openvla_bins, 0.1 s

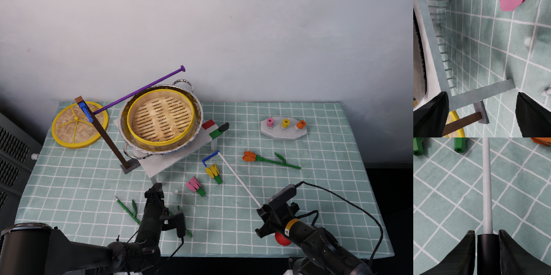R 176 224 755, -34 -7 94, 84 -47 27, 18. L -147 179 767, -1 -44 90, 3 90 44, 59. Camera 849, 0 -50 -87

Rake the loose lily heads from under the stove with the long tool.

128 128 128 128 128 128 0 128 128 128 128 128 128 152
